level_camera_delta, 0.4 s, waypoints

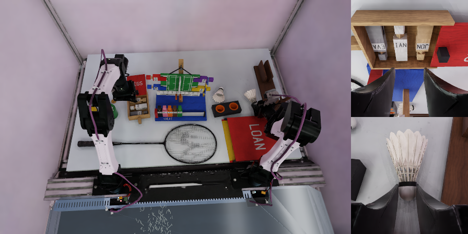R 398 946 574, -29 27 92, 95 -1 30, 24. L -222 891 584, -1 100 3, -15 -3 99, 40. Camera 978, -1 88 47, 100 2 0

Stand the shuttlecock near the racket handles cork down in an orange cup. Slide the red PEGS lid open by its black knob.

R500500500500500500492 L504504488500501499500
